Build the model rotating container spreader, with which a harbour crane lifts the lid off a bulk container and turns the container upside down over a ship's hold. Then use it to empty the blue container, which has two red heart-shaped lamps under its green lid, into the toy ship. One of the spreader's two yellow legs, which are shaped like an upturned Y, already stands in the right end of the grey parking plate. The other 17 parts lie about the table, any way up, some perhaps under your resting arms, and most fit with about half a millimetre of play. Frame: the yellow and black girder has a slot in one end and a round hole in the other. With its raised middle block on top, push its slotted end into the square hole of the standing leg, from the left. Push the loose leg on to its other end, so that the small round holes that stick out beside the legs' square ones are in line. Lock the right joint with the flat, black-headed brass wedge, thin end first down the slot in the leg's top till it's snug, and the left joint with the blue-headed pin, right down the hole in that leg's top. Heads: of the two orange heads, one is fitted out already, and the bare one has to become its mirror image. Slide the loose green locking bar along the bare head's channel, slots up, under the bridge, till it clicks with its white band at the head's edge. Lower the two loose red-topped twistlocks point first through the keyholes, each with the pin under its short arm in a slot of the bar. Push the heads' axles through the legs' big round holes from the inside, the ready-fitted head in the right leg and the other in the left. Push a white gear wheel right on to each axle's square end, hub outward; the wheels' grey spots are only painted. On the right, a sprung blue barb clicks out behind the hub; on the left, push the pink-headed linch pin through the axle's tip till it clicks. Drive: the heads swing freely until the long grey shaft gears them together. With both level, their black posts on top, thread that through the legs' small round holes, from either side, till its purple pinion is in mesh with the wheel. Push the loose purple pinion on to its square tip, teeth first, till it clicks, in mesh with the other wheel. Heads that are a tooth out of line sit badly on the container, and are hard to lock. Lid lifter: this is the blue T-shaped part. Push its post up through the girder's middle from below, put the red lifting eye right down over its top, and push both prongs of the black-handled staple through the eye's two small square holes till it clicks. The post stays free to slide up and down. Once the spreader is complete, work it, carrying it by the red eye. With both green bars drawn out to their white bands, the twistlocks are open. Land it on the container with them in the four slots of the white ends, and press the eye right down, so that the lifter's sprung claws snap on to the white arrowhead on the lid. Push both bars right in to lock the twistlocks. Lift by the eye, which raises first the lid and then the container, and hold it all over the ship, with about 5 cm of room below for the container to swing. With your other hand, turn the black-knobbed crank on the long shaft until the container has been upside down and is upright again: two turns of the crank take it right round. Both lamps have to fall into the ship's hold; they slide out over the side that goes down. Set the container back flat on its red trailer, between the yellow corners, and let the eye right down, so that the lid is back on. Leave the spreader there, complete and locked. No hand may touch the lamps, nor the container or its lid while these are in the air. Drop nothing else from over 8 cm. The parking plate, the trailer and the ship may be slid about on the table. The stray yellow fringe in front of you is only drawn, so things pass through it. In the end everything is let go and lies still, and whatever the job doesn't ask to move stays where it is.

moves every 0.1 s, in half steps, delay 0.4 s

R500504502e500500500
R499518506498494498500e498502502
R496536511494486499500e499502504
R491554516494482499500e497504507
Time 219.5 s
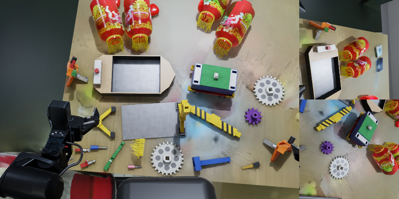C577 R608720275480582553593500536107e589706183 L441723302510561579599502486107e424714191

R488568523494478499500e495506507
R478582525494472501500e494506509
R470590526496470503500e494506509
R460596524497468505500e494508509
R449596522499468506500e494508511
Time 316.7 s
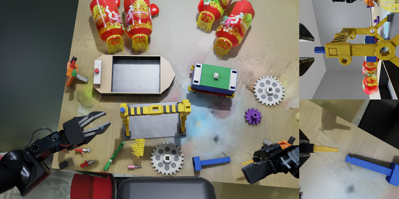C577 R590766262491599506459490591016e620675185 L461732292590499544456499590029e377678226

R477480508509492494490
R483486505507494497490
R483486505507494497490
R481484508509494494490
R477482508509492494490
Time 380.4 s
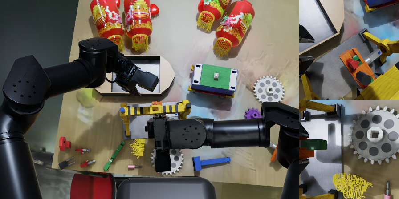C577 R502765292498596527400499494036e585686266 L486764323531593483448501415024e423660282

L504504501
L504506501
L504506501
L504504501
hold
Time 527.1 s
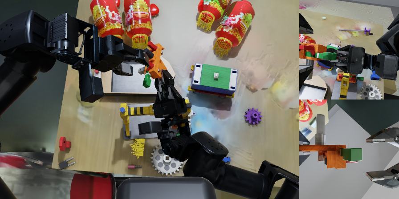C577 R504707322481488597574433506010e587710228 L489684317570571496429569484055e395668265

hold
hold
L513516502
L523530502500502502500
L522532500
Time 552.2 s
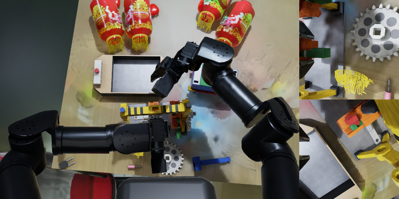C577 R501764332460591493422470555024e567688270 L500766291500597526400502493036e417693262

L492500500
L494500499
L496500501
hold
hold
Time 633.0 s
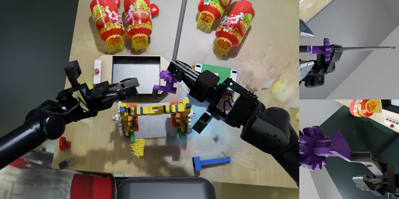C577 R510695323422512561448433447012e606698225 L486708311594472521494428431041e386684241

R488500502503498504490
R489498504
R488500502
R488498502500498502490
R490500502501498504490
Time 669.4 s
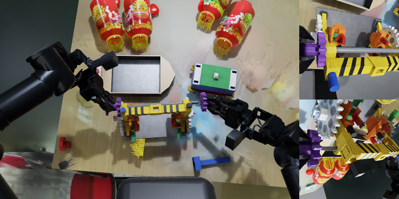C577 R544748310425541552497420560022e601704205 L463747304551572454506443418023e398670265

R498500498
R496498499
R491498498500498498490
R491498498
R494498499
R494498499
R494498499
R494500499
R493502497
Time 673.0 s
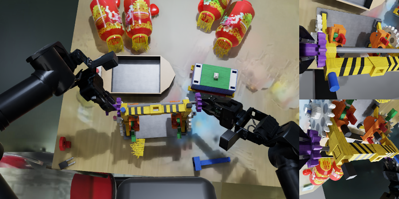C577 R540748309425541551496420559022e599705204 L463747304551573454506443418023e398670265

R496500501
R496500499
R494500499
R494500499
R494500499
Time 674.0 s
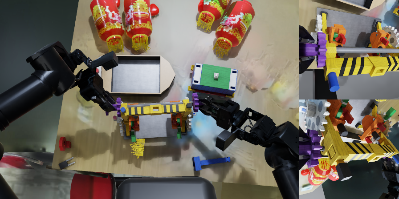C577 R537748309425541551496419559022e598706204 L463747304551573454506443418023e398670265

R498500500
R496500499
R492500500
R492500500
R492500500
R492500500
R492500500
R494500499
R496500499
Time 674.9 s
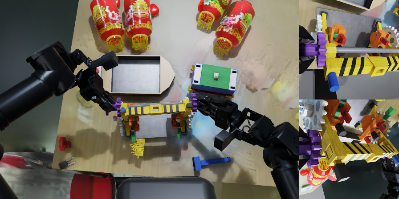C577 R536748309425541551496419559022e597706204 L463747304551573454506443418023e398670265

R496500499
R494500499
R492500500
R496500501
R496500499
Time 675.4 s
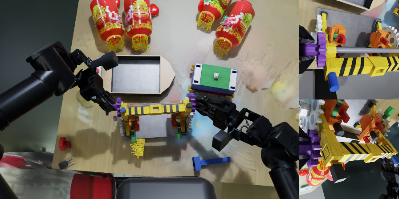C577 R534748309425541551496419559022e597707204 L463747304551573454506444418023e398670265

R492500500
R490500500
R491500498
R491500498
R491500498
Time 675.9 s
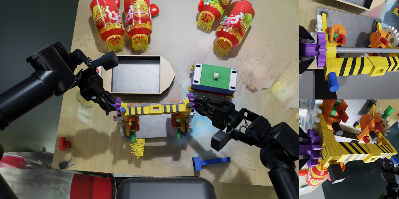C577 R534748309425541552496419559022e596707204 L463747304551573454506444418023e398670265

R491500498
R491500498
R491500498
R491500498
R491500498
R491500498
R491500498
R491500498
R491500498
R491500498
R491500498
R497500496
R504498497
R502498498500500500514
R502500500500500500507
R500500500500500500505
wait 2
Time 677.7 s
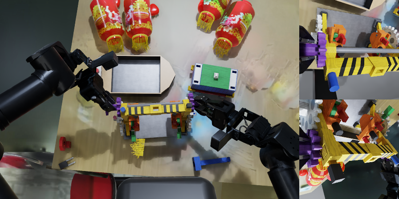C577 R534748309425541552496420559022e596707204 L463747304551573454506444418023e398670265

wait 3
R507500503
R509500502
R511498502
R513498504
R518494497
R521490492
R517492491
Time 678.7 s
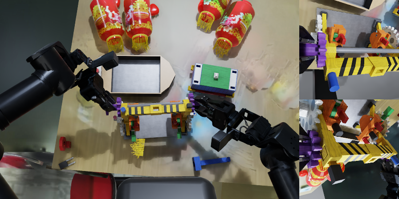C577 R534748309425542551496420560029e597707203 L463747304551573454506444418023e398670265

R516494489
R516492489
R517492491
R515492491
R515494491
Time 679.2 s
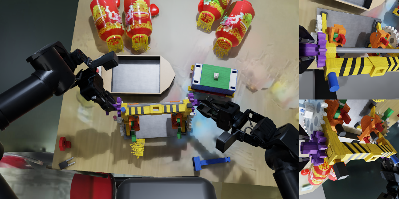C577 R537747308425541552496420559029e599705202 L463747304551573454506444418023e398670265

R515494491
R511496492
R509496494
R509496494
R509494494
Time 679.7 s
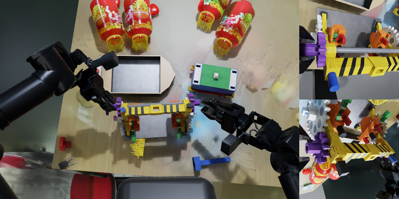C577 R541745305425541552497420559029e601703200 L463747304551573454506444418023e398670265

R509494494
R507496497
R507496497
R507496497
R507496497
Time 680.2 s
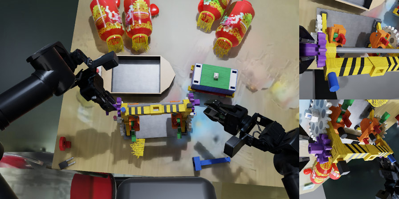C577 R542744304425541552496420559029e602702199 L463747304551573454506444418023e398670265

R507496497
R506496497
R506496497
R505496495
R507496495
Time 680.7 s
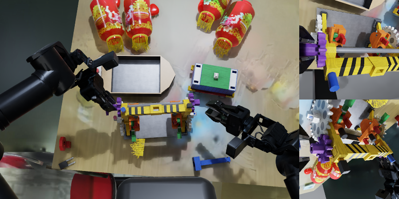C577 R544744303425542552496420559029e603701198 L463747304551573454506444418023e398670265

R507496497
R507496497
R506496497
R504498499
hold
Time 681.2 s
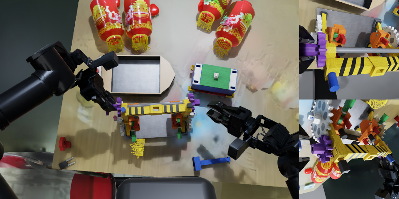C577 R545743302425542552496420559029e604701197 L463747304551573454506444418023e398670265

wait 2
L500500500506500499490
L500500500510500500490
L498500498513500502490
L496500499513500502490
L496500499508500500516
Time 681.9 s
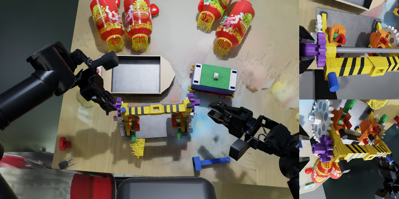C577 R545743302425541551496420559029e604700197 L463747304551573455506444417023e397670265

L496502499502500500516
L494502501500498502513
L489504504
L489504504
L489504504
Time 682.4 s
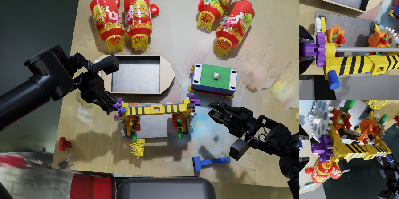C577 R546742302425541552496420559029e604700197 L464747304552576460505451413028e395670263

L489504504
L482496510
L476486513
L471472520
L468464525
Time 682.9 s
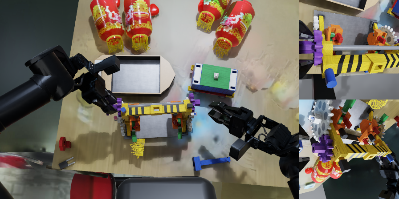C577 R546742302425541552496420559029e604700197 L465746303552576460505451413036e395670263

L466460527
L466460527
L477476519
L488492511
L494500501
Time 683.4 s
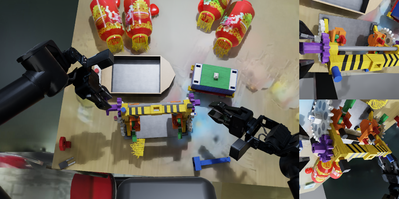C577 R546742302425541552496420559029e604700197 L461742306551576460505451413036e393667263

L494500501
L494500501
L496500501
hold
hold
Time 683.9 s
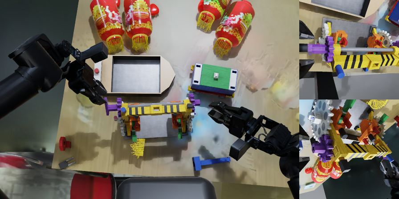C577 R546742302425541552496420559029e604700197 L457737309551576461506451413036e392664263

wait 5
R501510494494500499500e500500498
R504536479479500498500e501498496
R509572453458500496500e505494493
R511602422442498495500e506492491
R510612394430496497500e508490488
R510608372424494498500e508490488
R508592360424492498500e508488488
R506568364431490501500e508490490
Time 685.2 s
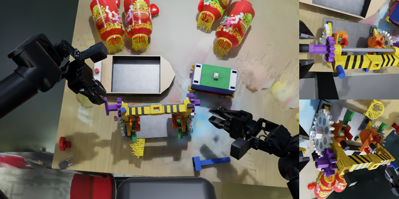C577 R547751296426552542495433574029e605699196 L456736309551577461506452413036e392664263

R505544387445490502500e507492493
R504526428466494503500e503496495
R500512467486498501500e502498498
R500506488
R499502494
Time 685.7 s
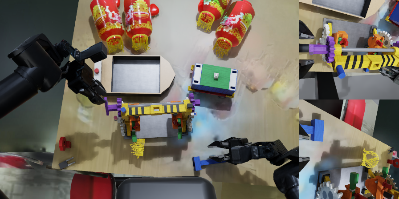C577 R550773266425566499489489599029e607697194 L456736309551577461506452413036e392664263

R497502494
R497502494
R497502494
R497502494
R497502494
R499502496
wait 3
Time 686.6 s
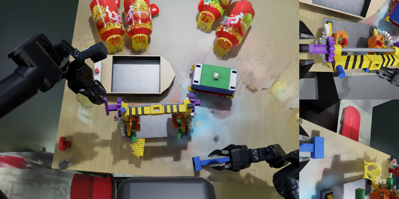C577 R550775260424565491488499599029e607697194 L456736309551577461506452413036e392664263

R491508498498500500540
R481516496498500500540
R475518499500500500530
R476516501502500502512
R476516501
R478518500
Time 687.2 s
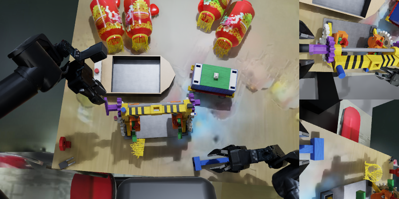C577 R549776259425565490487500599048e606697194 L456736309551577461506452413036e392664263

R476518501
R476518501
R482510501
R482510503
R480516502
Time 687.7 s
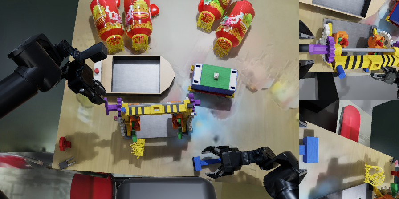C577 R544781258424565491487499599069e603700194 L456736309551577461506452413036e392664263

R482512501
R488506502
R493506503
R492506502
R492506502
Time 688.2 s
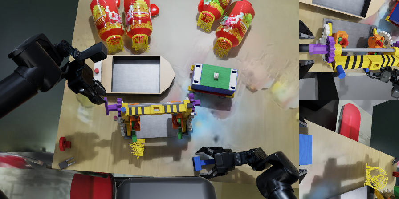C577 R539785257424565491487499599069e600703195 L456736309551577461506452413036e392664263

R494502503500500500460
R497500505500500500460
R499498504500500500460
R498500502500500500460
R498500502500500500460
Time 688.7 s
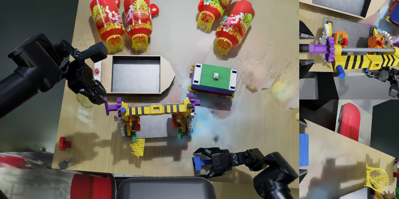C577 R537786257424565491487500599064e599704195 L456736309551577461506452413036e392664263

R498498502500500500460
R500488502
R500478502
R500472502
R502470500
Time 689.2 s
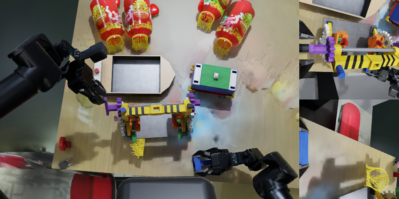C577 R537786257424565491488500599050e598704195 L456736309551577461506452413036e392664263

R502468500
R502478500
R502478500
R502472500
R502468502
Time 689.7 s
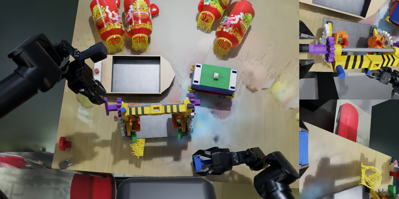C577 R536781258424565491488500599050e600702193 L456736309551577461506452413036e392664263

R502476502
R502488500
hold
hold
hold
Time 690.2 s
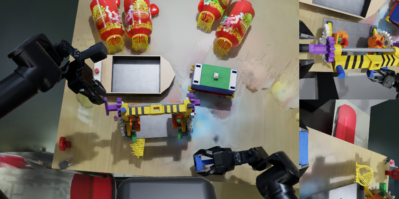C577 R536775258424565491488500599050e602700191 L456736309551577461506452413036e392664263

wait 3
R495496497495506497490 L506494501504508501500
R491492494490510492490 L513486502507514503500
R480484494492506489490 L521482502509516502500
R475480495496502489490 L523484502509516504500
R471480496496498491490 L520486500509516504500
R470482492496498491490 L520484500509516504500
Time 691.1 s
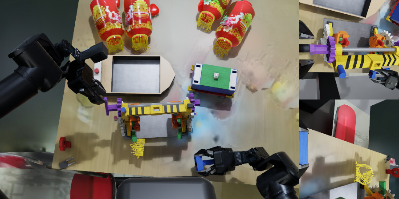C577 R537774257425565491489501599050e603699190 L456736309550577461505452412036e392664263

R477484498498500492490 L514488499507512503500
R476484501500496492490 L516488501507512503500
R474484503502492489490 L518488501509516504500
R468480504502490489490 L522486500511518504500
R469482506502490489490 L520486500509518502500
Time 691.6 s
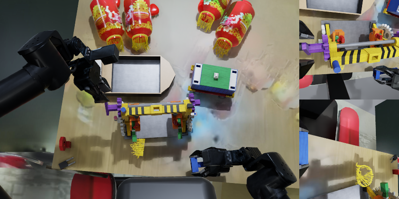C577 R532770256433573489493509599050e602699189 L461732309541583461494460409036e394661266

R467484508506486489490 L523486502509518504500
R467484510510482488490 L525486501511520506500
R468482512512480489490 L526484499511522506500
R476488511509488494490 L518488501509514502500
R478490510509486492490 L520490500509516504500
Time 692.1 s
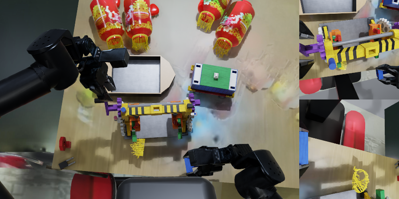C577 R527767255441579485488510599050e600702192 L464730310534586462485466407036e396659268

R476492511512480488490 L523490502513522506500
R472488514512480489490 L529486501511524506500
R472490514514482489490 L525488501511522506500
R474492515516480489490 L529488501513524506500
R474492511513480491490 L526490499511522506500
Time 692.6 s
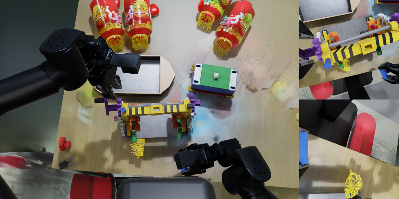C577 R521764257453587484474504596050e598705199 L469727310523592467471474408036e399656271

R476494515514480489490 L527490501513522506500
R477496517518478488490 L527492501514524508500
R478496512515482491490 L524492499511522506500
R480498512514482489490 L527494501511522506500
R478498514518480488490 L527494503514526508500
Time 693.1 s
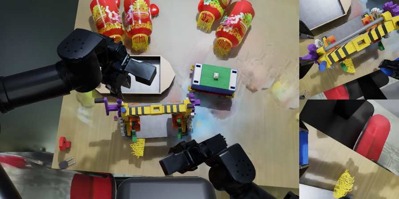C577 R516763260465593487458497591050e595708207 L475724311512596474455482413036e404653275

R480498514515482491490e493502536 L526494499511522506500
R482498514515482491490e495500538 L524496499511522506500
R483500520520480486490 L527498501514526508500
R484500513516482489490 L524498499511520506500
R482502512515482491490 L524500499511520506500
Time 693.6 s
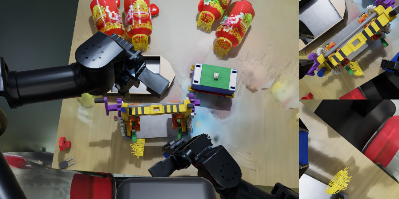C577 R512762263476597495443490581050e592710214 L481722312502599484439488422036e409650278

R485502517518480488490 L529500501514526508500
R484502513515484491490 L526500499511522506500
R483504516518482490490 L525502501511520506500
R483506520522478488490 L527504503514524508500
R486504513515484491490 L522504498509518504500
